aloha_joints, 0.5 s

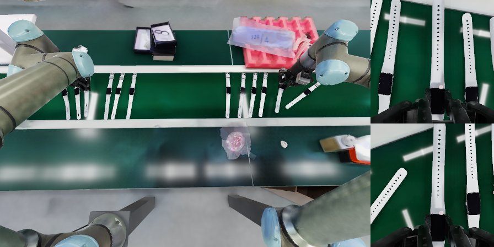R joints 73 -62 96 -125 -91 3, 633 -434 50, 0 0 -100, 34 94 0, 23. L joints 94 -60 93 -123 -90 -4, 631 549 50, -1 0 -100, -15 99 0, 23. Camera 212 73 712, 32 -2 -95, -2 -100 1
[1.639, -1.044, 1.616, -2.149, -1.578, -0.073, 0.26, 1.272, -1.082, 1.678, -2.174, -1.580, 0.061, 0.26]

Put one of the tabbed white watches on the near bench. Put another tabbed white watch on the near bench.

[1.642, -1.115, 1.709, -2.172, -1.578, -0.172, 0.00, 1.315, -1.141, 1.756, -2.192, -1.580, 0.160, 0.00]
